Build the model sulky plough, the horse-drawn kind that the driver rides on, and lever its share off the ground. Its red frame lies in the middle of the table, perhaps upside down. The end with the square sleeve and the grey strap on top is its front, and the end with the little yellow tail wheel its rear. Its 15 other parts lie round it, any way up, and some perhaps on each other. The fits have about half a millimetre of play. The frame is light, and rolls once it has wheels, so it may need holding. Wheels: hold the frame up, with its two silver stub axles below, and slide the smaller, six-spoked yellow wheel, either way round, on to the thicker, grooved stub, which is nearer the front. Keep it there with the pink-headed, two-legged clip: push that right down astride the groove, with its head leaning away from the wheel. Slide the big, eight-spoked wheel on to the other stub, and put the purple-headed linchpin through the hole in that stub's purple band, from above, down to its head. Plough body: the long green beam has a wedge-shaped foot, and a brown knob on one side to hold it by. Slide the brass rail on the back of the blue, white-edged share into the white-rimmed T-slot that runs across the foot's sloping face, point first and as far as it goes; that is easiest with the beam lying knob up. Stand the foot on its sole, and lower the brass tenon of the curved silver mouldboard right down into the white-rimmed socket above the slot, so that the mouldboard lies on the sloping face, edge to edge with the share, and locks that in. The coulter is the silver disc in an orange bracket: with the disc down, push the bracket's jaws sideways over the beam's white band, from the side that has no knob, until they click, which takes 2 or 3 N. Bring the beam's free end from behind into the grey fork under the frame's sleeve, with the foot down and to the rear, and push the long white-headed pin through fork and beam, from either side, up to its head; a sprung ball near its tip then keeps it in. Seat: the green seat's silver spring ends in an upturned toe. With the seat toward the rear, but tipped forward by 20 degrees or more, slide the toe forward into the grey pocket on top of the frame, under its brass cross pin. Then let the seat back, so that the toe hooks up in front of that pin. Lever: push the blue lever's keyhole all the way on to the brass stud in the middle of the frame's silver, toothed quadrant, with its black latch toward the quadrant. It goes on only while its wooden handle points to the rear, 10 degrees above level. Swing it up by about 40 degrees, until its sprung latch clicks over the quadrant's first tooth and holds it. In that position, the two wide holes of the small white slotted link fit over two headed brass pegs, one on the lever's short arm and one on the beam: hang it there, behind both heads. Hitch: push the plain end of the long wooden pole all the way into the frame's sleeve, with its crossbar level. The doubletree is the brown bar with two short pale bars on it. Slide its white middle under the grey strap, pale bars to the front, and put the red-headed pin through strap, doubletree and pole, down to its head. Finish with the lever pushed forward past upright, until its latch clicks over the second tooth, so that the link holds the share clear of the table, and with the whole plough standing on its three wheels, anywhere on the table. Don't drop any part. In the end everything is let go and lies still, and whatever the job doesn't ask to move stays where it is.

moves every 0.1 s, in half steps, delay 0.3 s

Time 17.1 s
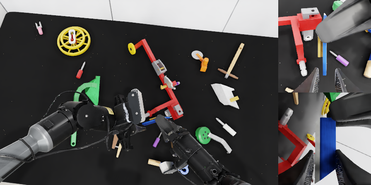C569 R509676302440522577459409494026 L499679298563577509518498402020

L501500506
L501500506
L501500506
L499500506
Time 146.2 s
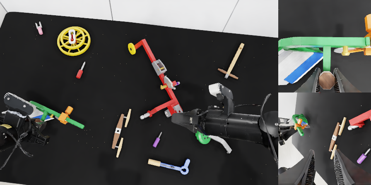C569 R518663299419553527557581512024 L425685302522586545591499458016

L498516498
L498512498
L498512498
L498512498
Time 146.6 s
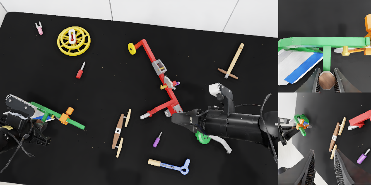C569 R518663299419553527557581512024 L425687302522586546591499458016

L498512498
L498510498
L498506498
hold
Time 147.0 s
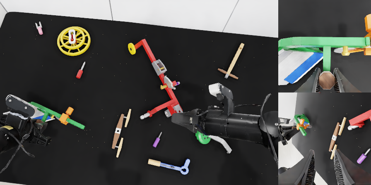C569 R518663299419553527557581512024 L425687302522586546591499458016

hold
hold
L500500500500500498514
L500500500500500498514
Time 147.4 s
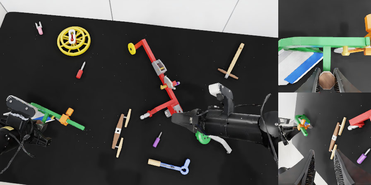C569 R518663299419553527557581512024 L424688302521586546591500458016

L502500500500500500510
L502502496
L501504494
L499504494
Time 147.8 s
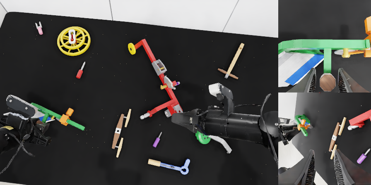C569 R518663299419553527557581512024 L425688303522586547591500458028

L500502496
L500502496
L497488488
L494472480
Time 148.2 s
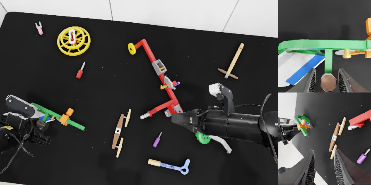C569 R518663299419553527557581512024 L424688303521586547591500459028

L491450473
L489436469
L492454477
L497478484
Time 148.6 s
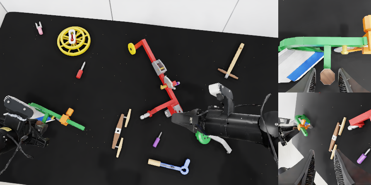C569 R518663299419553527557581512024 L424685301521586547591500458028

L499494492
L500498496
hold
hold
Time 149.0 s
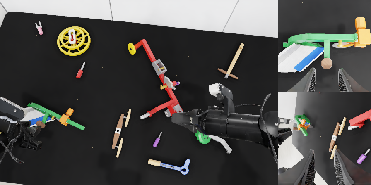C569 R518663299419553527557581512024 L423679298521586547591501458028

hold
hold
hold
hold
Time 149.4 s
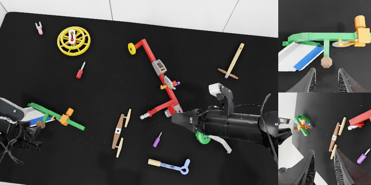C569 R518663299419553527557581512024 L423679297521586546591500458028

L499486528498496498519
L497474555496494498519
L495470573494490499509
L497478577492490501500
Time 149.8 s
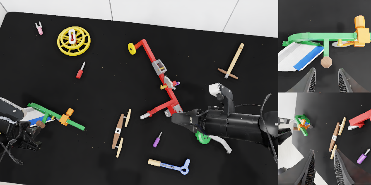C569 R518663299419553527557581512024 L422678298521586546591500458033

L499482578492488501500
L501484578492488501500
L503488580492488501500
L506492582492488501500
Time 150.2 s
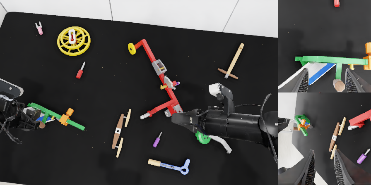C569 R518663299419553527557581512024 L421672310519587546593499464046

L508494582494488501500
L510500581496486500500
L514502583496486500500
L514504583496484500500
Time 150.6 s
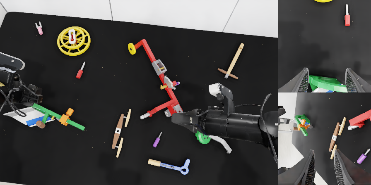C569 R518663299419553527557581512024 L421669324515588545596499471046

L518508583496484500500
L520512583498484502500
L520514581498484502500
L522518580498484502500
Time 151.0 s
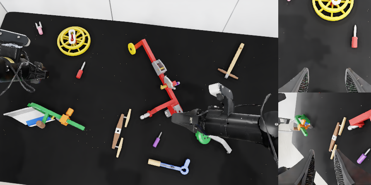C569 R518663299419553527557581512024 L423668339511589545598498479046

L526522580500484502500
L527524578500484502500
L531528575502482500500
L533530575504480500500
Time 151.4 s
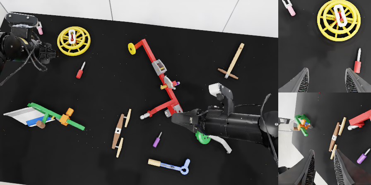C569 R518663299419553527557581512024 L426670353506589545599499489046

L533530569504482500500
L525524548502488502500
L521522536502490502500
L521522532502490502500
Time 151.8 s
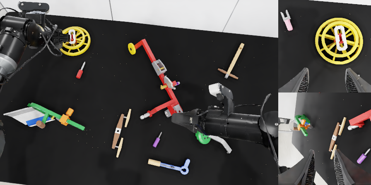C569 R518663299419553527557581512024 L430674366501588547600499499046

L523520532504490500500
L521520526502492500500
L518518520
L514514517502496502500
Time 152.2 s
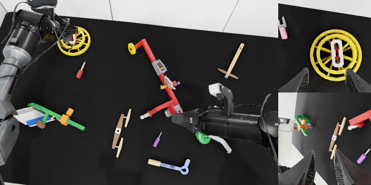C569 R518663299419553527557581512024 L433677373497587549600500507046

L513514515
L513514515502496502500
L513512515
L513512513500496500500
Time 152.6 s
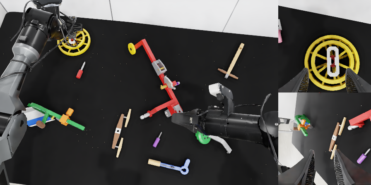C569 R518663299419553527557581512024 L435680376495587550599500510046

L511510509
L508508503
L508506501
L506506501
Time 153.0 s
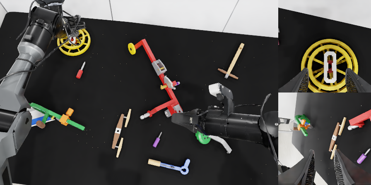C569 R518663299419553527557581512024 L436681379494586550599499513046

L506506501
L506506499
L506504499
L504502500
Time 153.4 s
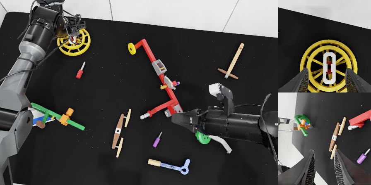C569 R518663299419553527557581512024 L437681379494586550599499514046

hold
hold
hold
hold
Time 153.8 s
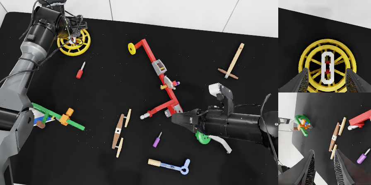C569 R518663299419553527557581512024 L437682379494586550599500513046

L501518508
L501532514
L502538518502502500500
L501524516
L500514518
L497514514
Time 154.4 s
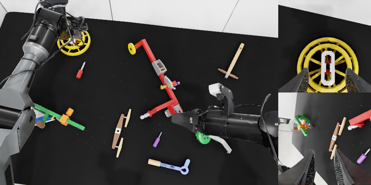C569 R518663299419553527557581512024 L437685379493587549599500513046

L497516514
L498514516
L498510516
L496506518
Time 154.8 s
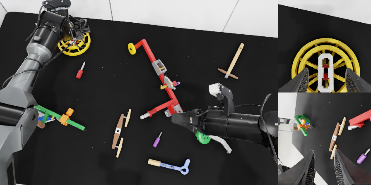C569 R518663299419553527557581512024 L438689381494587549599500512046

L496506518
L495502514
L497498512
L497494510
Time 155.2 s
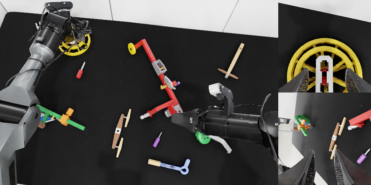C569 R518663299419553527557581512024 L438692382494587548599500512046

L497492510
L495492509
L495492509
L497494506
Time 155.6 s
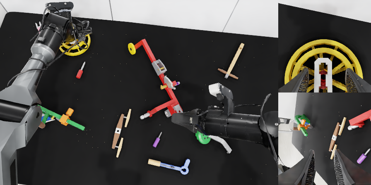C569 R518663299419553527557581512024 L439693383494587549599500512046

L498496504
hold
hold
L500498500500500498460
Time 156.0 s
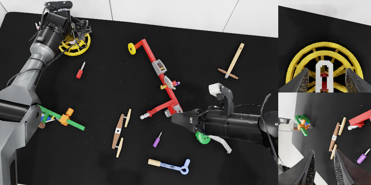C569 R518663299419553527557581512024 L438693383494587550599500512046

L500498500500500498460
L500498500500500500469
L502500500500500498480
L502500500500500498480
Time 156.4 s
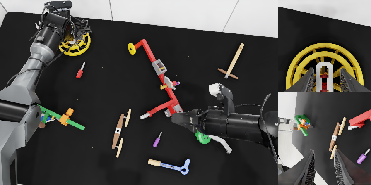C569 R518663299419553527557581512024 L438693384494586550599500512032

L502500500500500498480
hold
hold
hold
hold
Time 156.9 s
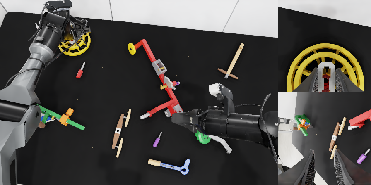C569 R518663299419553527557581512024 L438693384494586550599500512021

L476494484498506500490
L451488468496512500490
L438486460494514501490
L433486454496514498490
L435490448496514498490
L443494447498514498490
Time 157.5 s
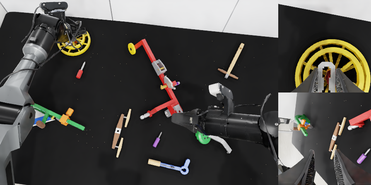C569 R518663299419553527557581512024 L433692381497587549600499508021

L441506447500512500490
L439516449500510500490
L441524451500508500490
L441526449500506500490
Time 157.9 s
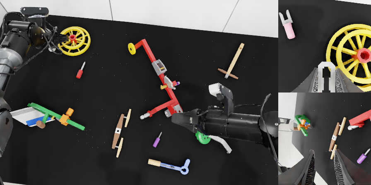C569 R518663299419553527557581512024 L423689374501588548600498502021

L443524447502506502490
L447520451
L465514465
L473512468
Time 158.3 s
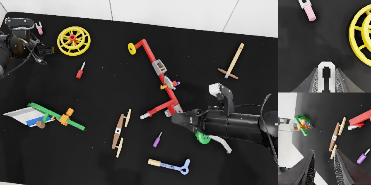C569 R518663299419553527557581512024 L412692365503588548600498497021

L477512470502500502490
L479512468
L479510472
L484508475
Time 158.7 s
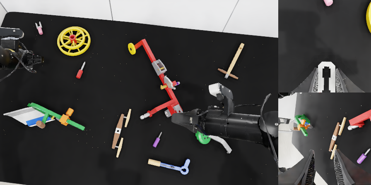C569 R518663299419553527557581512024 L405694360503587549600498496021

L488508479
L490508481
L490510481500500500490
L490510481
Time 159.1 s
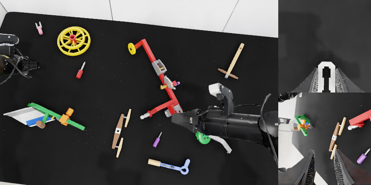C569 R518663299419553527557581512024 L401695356503586550600499496021

L492508483
L497506486
L499506490
L501504492
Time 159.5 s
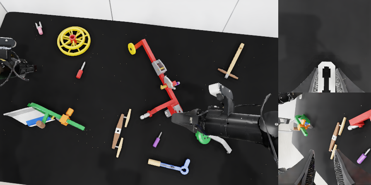C569 R518663299419553527557581512024 L399696354503586551600500495021

L503506492
L503506492
L503506492
L503504494
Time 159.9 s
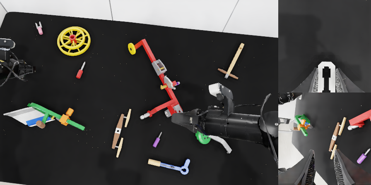C569 R518663299419553527557581512024 L399696353503586551600500495021

L502502496
hold
hold
hold
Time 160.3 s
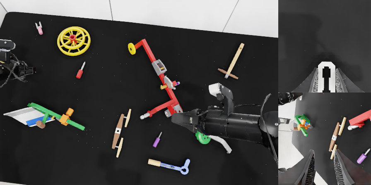C569 R518663299419553527557581512024 L399696352503586551600500495021

L500506500
L500512502
L500518502
L500520504
L500524502
L500526500
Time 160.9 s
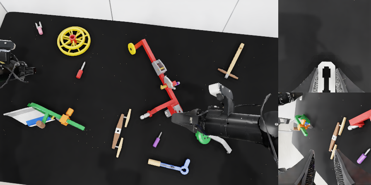C569 R518663299419553527557581512024 L399697352503586551600499496021

L502522500
L502516500
L500512500
L500512498
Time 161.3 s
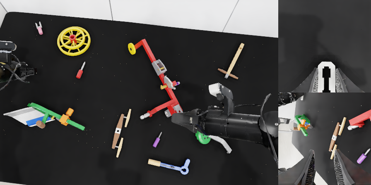C569 R518663299419553527557581512024 L399699353503586552600499496021

L500512498
L502512500
L502510500
L500506500
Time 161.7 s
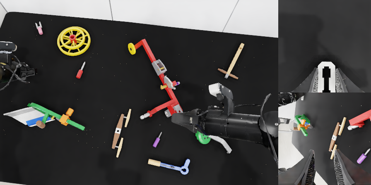C569 R518663299419553527557581512024 L399699353503586552600499496021

hold
hold
hold
L500498500500502502514
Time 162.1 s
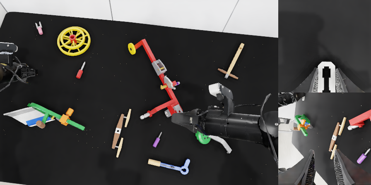C569 R518663299419553527557581512024 L399701353503586551600499496021

L500498500500502502513
L500498500500502502510
hold
hold
hold
